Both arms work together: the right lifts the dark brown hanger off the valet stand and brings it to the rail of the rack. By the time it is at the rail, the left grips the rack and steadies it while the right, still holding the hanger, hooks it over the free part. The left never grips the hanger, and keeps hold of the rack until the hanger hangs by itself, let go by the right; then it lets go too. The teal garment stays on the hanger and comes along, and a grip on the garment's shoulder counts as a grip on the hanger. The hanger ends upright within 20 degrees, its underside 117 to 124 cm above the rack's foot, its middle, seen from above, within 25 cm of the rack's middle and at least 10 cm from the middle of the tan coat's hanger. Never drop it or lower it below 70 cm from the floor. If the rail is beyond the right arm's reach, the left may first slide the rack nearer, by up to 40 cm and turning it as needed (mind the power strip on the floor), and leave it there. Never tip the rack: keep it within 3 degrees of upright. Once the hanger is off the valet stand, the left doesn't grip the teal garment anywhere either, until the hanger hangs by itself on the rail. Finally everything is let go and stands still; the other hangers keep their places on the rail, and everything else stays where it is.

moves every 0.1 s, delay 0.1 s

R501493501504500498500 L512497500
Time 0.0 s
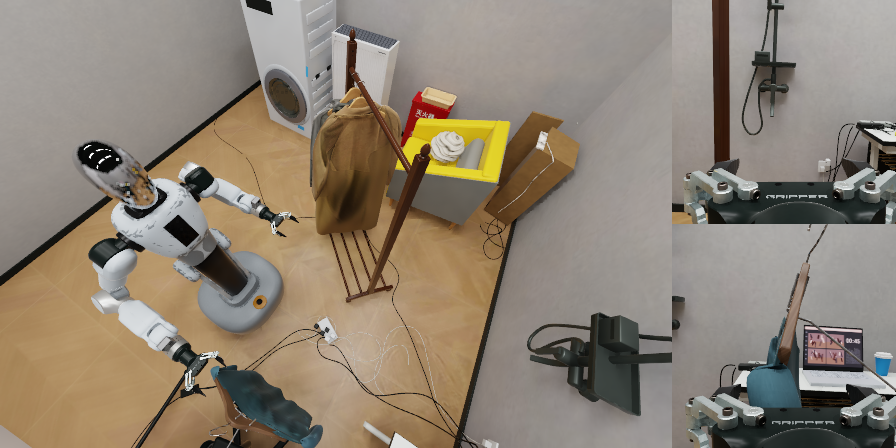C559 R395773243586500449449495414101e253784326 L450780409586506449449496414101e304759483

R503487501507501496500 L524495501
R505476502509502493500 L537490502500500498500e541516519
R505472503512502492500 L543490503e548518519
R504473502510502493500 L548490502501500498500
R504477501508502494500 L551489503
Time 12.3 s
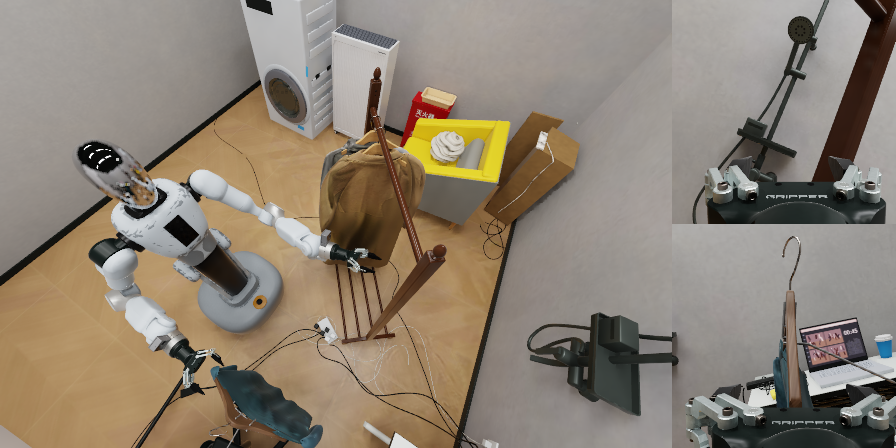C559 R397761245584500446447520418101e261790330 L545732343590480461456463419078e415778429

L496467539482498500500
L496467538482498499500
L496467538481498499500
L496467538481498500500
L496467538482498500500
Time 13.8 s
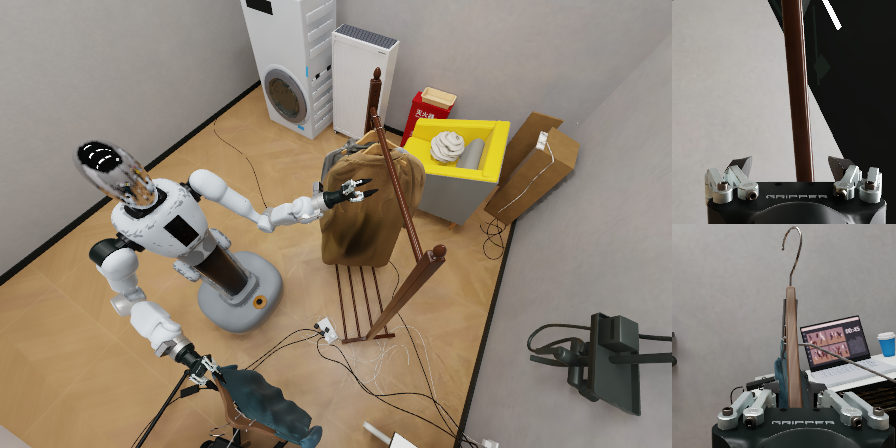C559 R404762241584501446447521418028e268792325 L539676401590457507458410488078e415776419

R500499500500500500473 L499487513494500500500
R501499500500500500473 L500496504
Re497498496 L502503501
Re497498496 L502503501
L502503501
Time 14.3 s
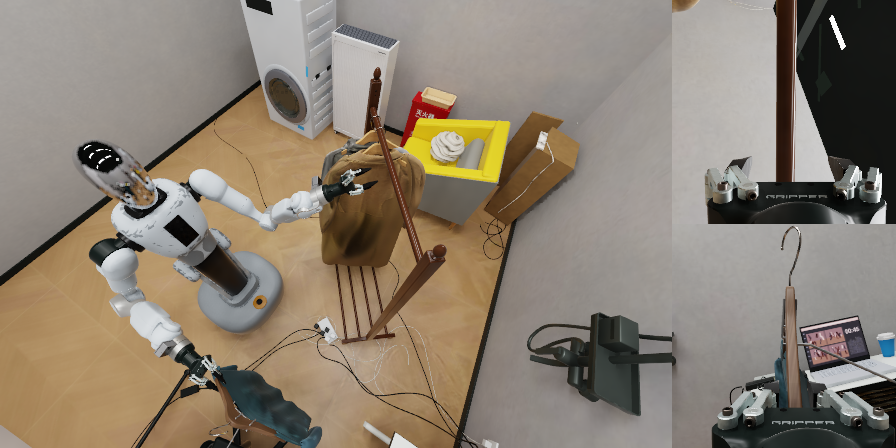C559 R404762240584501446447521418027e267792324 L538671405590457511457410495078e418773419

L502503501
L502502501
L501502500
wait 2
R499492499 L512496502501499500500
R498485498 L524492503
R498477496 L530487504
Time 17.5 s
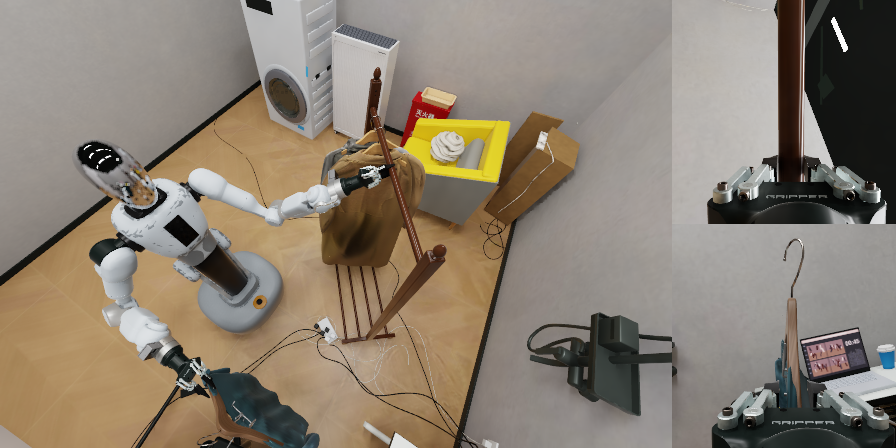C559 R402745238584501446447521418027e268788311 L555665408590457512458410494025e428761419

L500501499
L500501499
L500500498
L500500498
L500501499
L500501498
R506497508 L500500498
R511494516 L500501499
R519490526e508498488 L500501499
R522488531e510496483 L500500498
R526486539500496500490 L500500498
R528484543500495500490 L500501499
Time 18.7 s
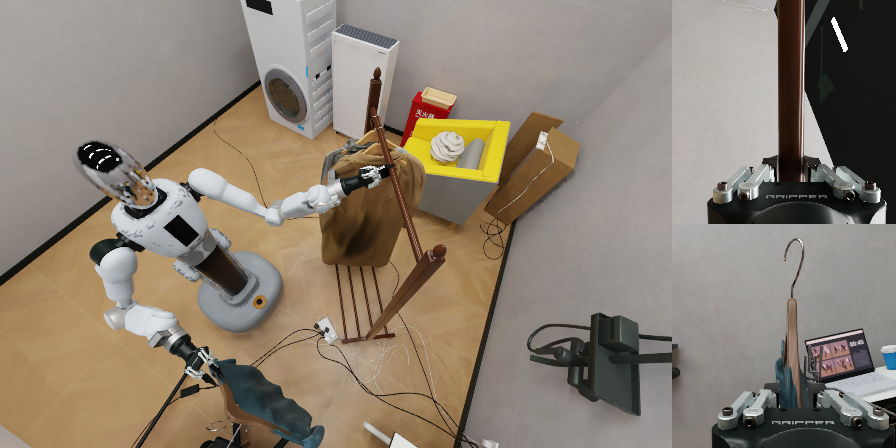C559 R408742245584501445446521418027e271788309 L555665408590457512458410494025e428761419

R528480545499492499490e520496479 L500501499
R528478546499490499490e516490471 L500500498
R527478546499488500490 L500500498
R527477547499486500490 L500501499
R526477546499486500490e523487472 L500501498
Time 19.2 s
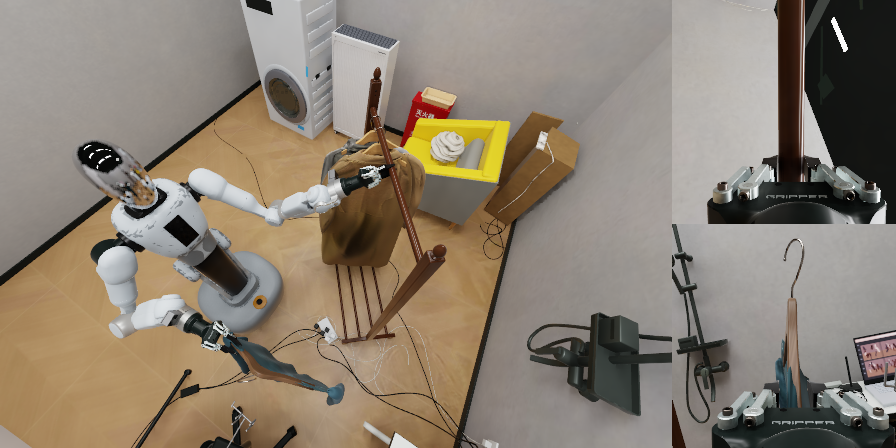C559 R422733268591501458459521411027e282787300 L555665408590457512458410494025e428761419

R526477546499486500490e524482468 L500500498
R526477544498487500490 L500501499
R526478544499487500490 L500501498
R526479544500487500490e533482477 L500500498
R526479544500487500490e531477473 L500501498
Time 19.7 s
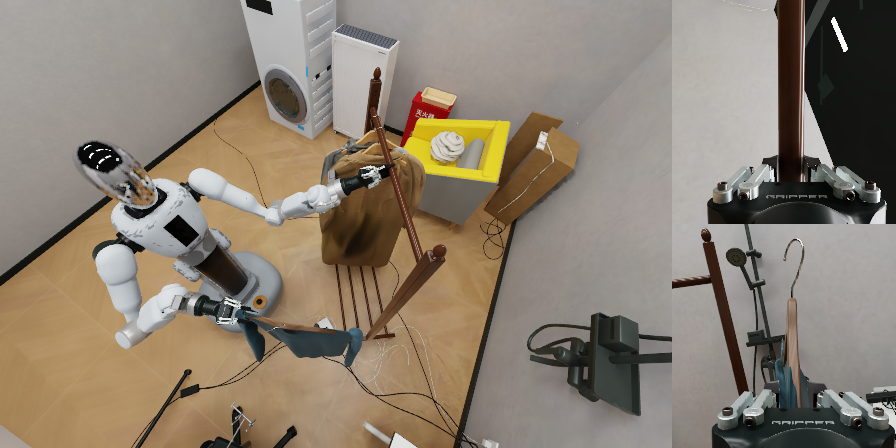C559 R436721294599500485485521403027e298781289 L555665408590457512458410494025e428761419

R527479541498488500490 L500501499
R528480542499487500490 L500500498
R531481542499488500490e540477485 L500501498
R534483539498490501490e540471483 L500501499
R538484534497491501490 L500500498
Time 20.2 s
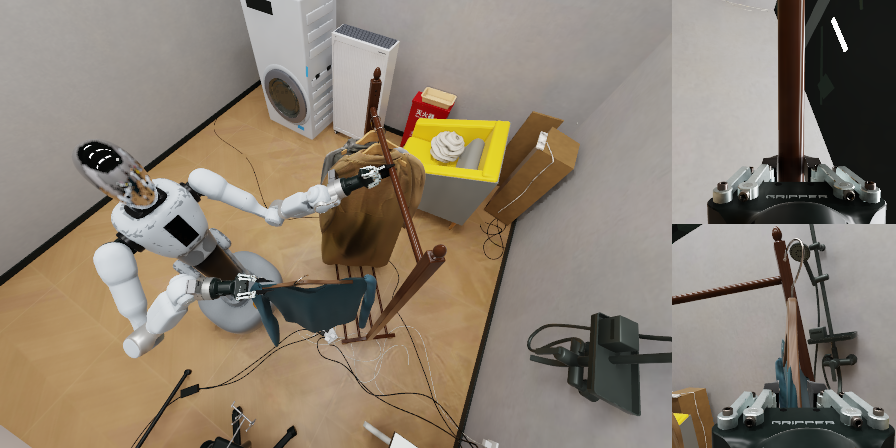C559 R451710317600499508508520402027e317771281 L555665408590457512458410494025e428761419

R541486533498492500490 L500501498
R544488530498494500490 L500501498
R546490527498496501490e540465495 L500500498
R549491522497498501490e538460494 L500501499
R552493518496499500490 L500501498
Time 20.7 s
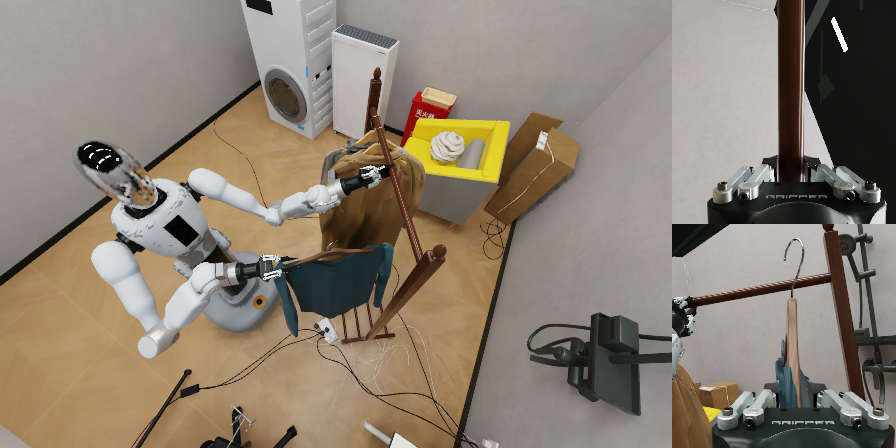C559 R472702334598499520520517403027e339758280 L555665408590457512458410494025e428761419

R554497515497500500490 L500500498
R555498512497502501490e536465509 L500501498
R552499507496503501490e532461507 L500501498
R549498505495504500490 L500500499
R543501503497503500490 L500501498
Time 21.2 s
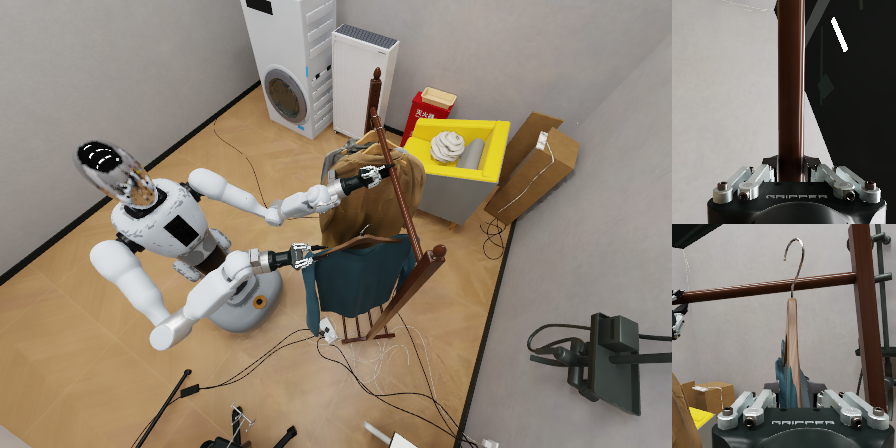C559 R498699343598499519519511402027e358742285 L555665408590457512458410494025e428761419

R537501504498502501490e520472510 L500501498
R529500500498503501490e515471505 L500500499
R524498499497503500490 L500501498
R514500498 L500501498
R505501498 L500500498
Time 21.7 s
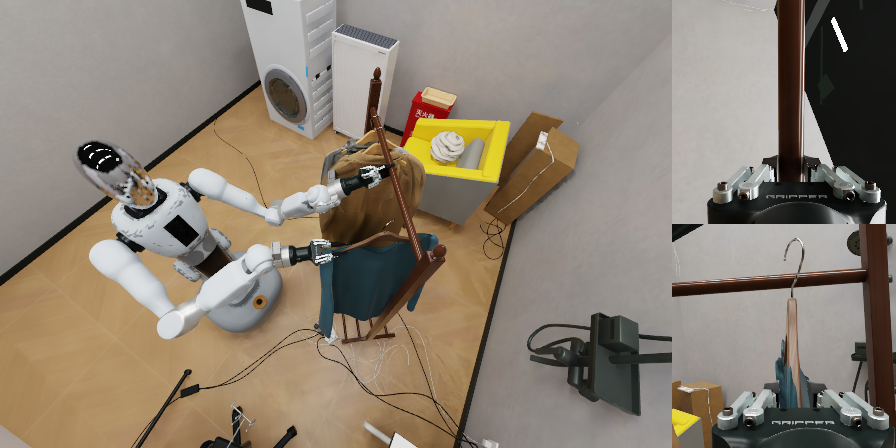C559 R512699345599500516516508402027e367732290 L555665408590457512458410494025e428761419

R501500497 L500501498
R501499498 L500501498
R501499498
R501499498
R501500498
R501500498
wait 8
R507499502
R515499505
R519498506
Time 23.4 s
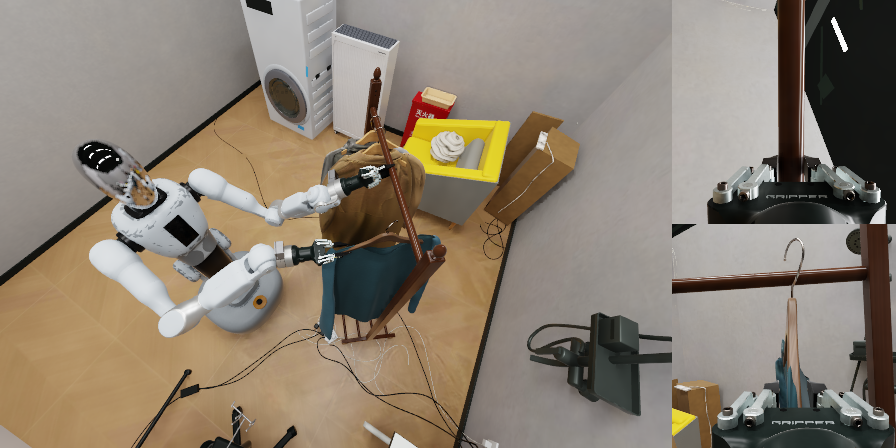C559 R515699345599500515515508401027e368731292 L555665408590457512458410494025e428761419

R520498506e510481509
R518499504e508480507
R515500503
R513505502
R512507502
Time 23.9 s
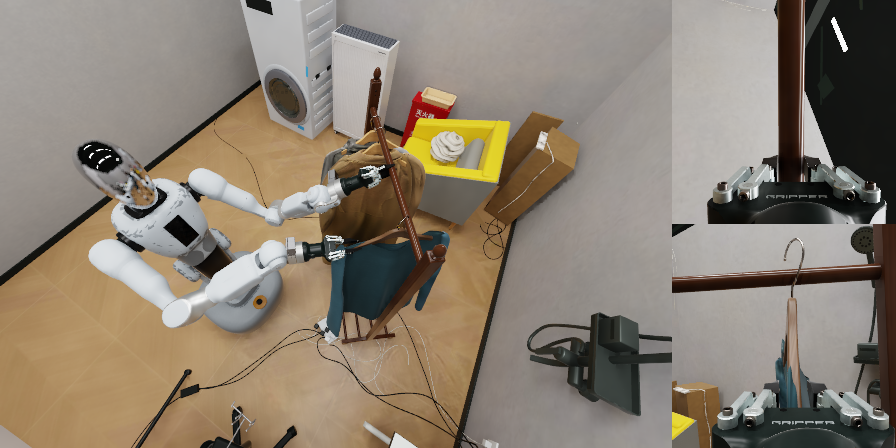C559 R524698348599500515515508401027e373723297 L555665408590457512458410494025e428761419

R510508501
R509510500
R506513500
R503513499
R501515499
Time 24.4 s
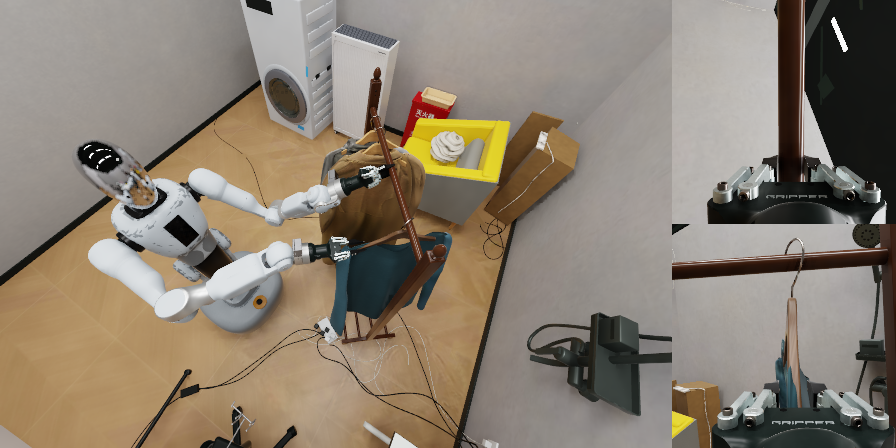C559 R528703349599500515515508401027e374711297 L555665408590457512458410494025e428761419

R500515500
R499515499
R499516499
R500511499
R500507499
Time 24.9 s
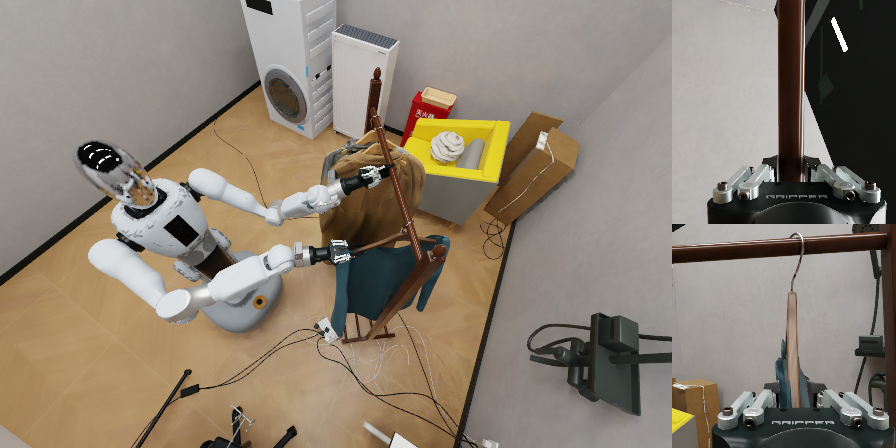C559 R528709349599500515515507401027e374712297 L555665408590457512458410494025e428761419

R500503499
R500503499
R500504499
R500504499
R500503500
R500502500
R500502500
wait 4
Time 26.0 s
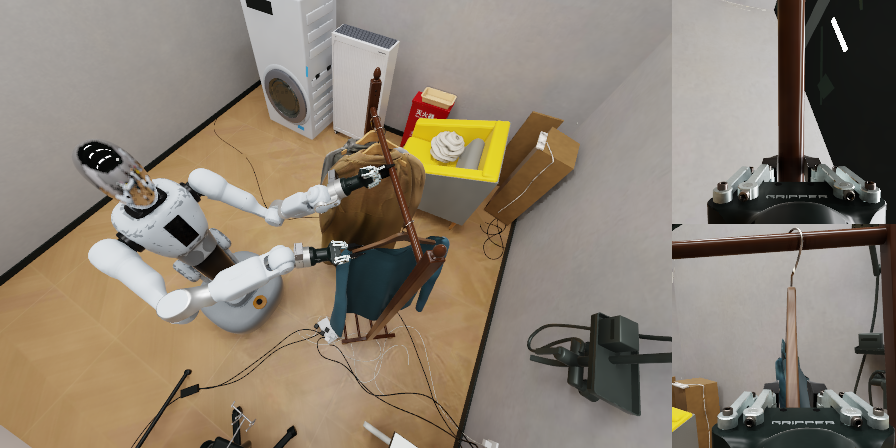C559 R528710349599500515515507401027e374713297 L555665408590457512458410494025e428761419

R499500500500500500540
R499500500500500500540
R498501499500500500540
R498502498500500500540
R487502497500500501527
R475502496500500501515
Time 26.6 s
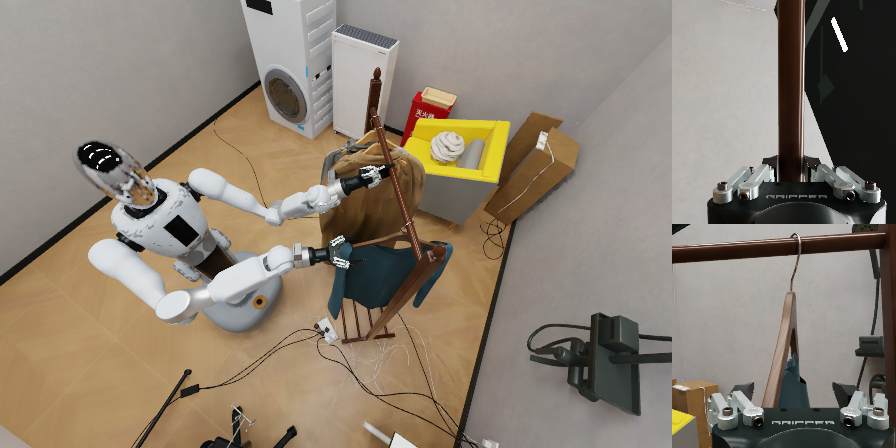C559 R527709349599499515515507401083e372713295 L555665408590457512458410494025e428761419

R463502496
R456503499
R452502500
R452502501
R459502501
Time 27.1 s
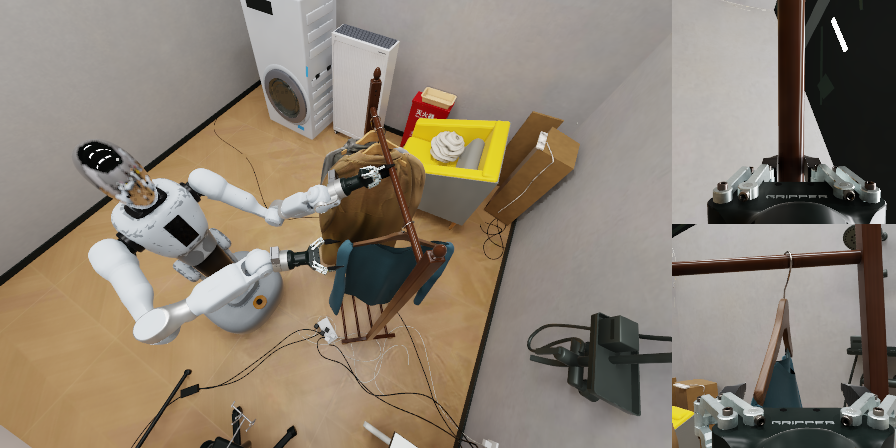C559 R507708344599499514514507401092e361714281 L555665408590457512458410494025e428761419

R466503502
R481503502
R494504502
R499504501
R500504500
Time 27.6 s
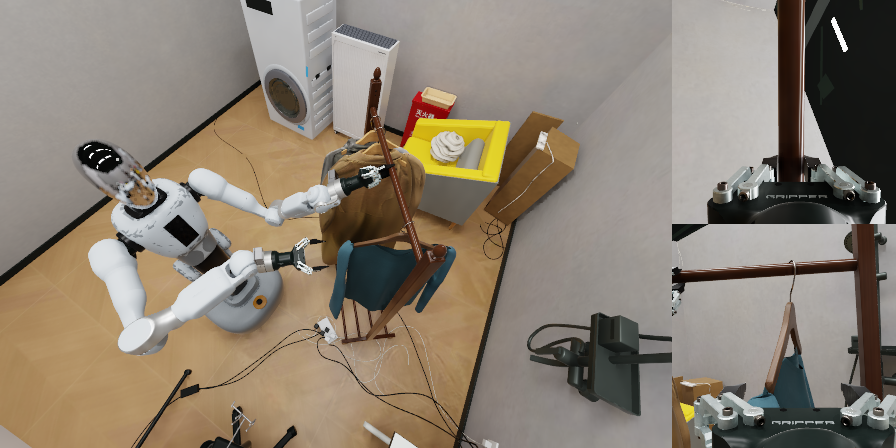C559 R496708345599499516516507402092e354714274 L555665408590457512458410494025e428761419

R500504499
R500504499
R500504499
R500504499
R500504499
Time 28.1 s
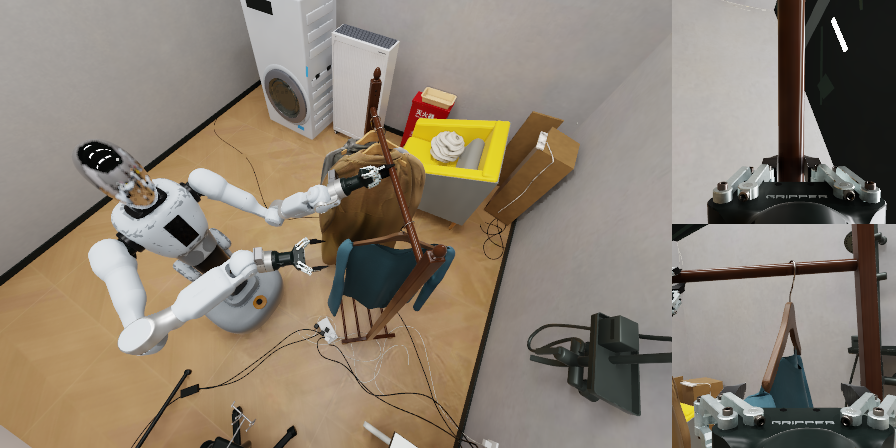C559 R496708345599499516516507402092e354714274 L555665408590457512458410494025e428761419

R500502500
hold
hold
L500501498501500500540
L499501498501500500540
L493504498500500500540
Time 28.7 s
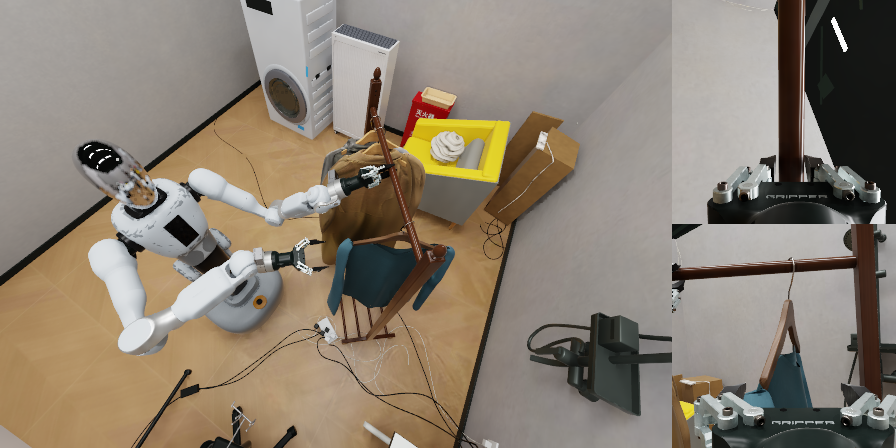C559 R496709344599500516515507401092e354714274 L555665408590457512458410494039e427762420

L487505498500500500526
L480508497500500500512
L475509497500500500505
L472510496
L471509497e486518512
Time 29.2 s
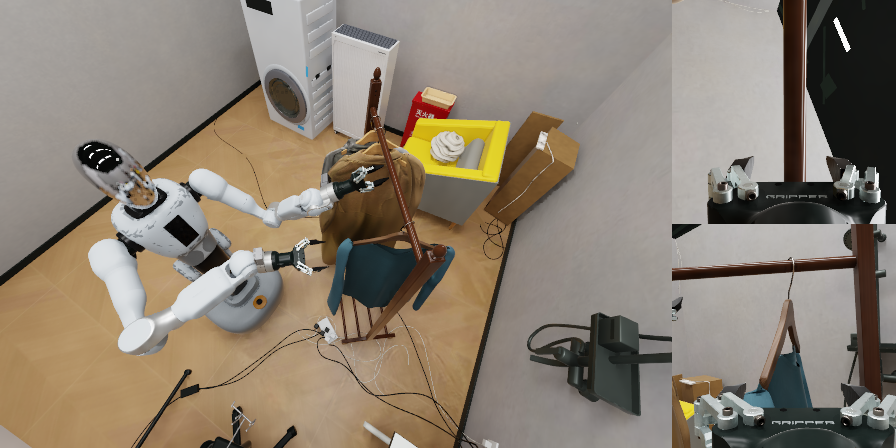C559 R496709344599500515515507401092e354714274 L548669407590458512459409494074e424767420

L474508497e488515513
L478506496
L487502497
L495500498
hold
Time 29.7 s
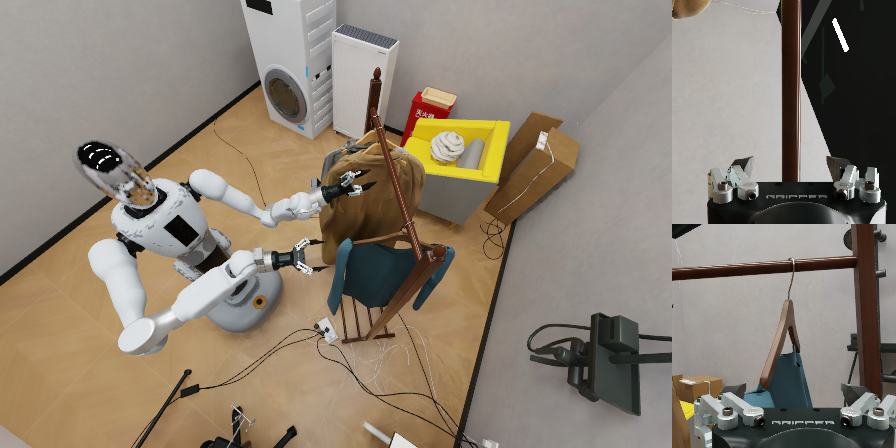C559 R496709344599500516515507401092e354714274 L537673406590458512458409494074e418774424

hold
hold
hold
hold
hold
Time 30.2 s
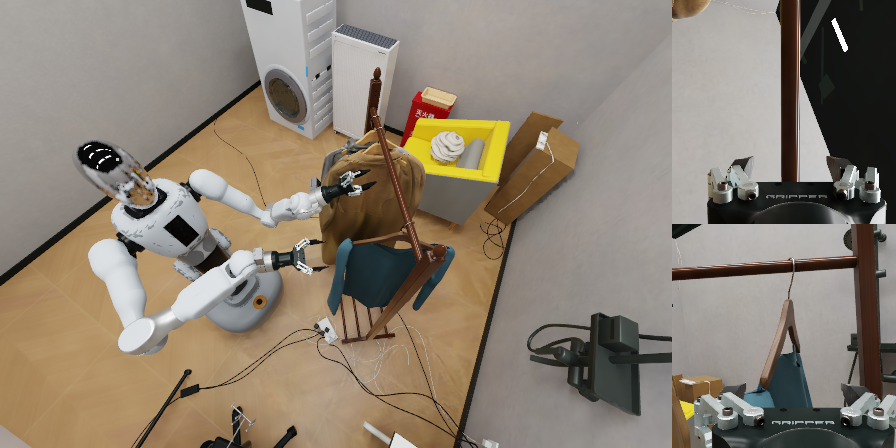C559 R496709344599500516515507401092e354714274 L537673405590458512458409494074e418774424

hold
hold
hold
hold
hold
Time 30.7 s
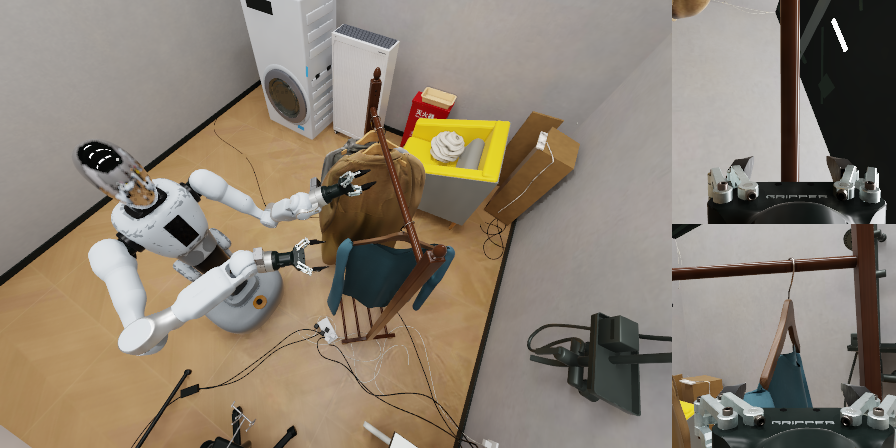C559 R496709344599500516515507401092e354714274 L537673405590458512458409494074e418774424

hold
hold
hold
hold
hold
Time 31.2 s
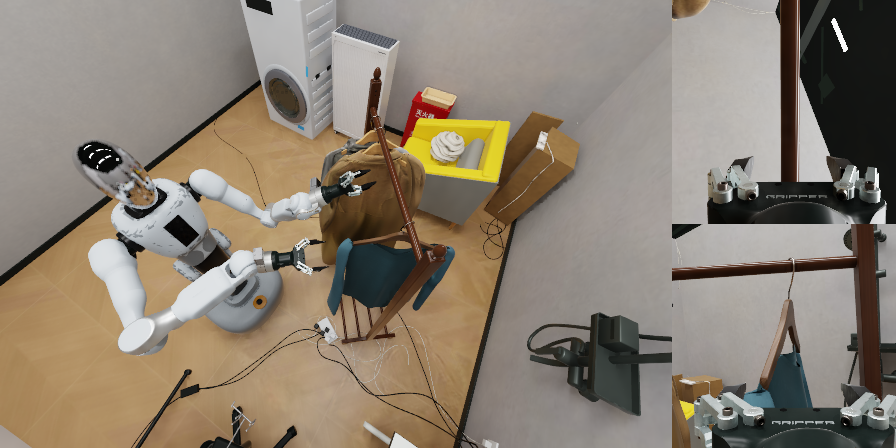C559 R496709344599500516515507401092e354714274 L537673405590458512458409494074e418774424

done
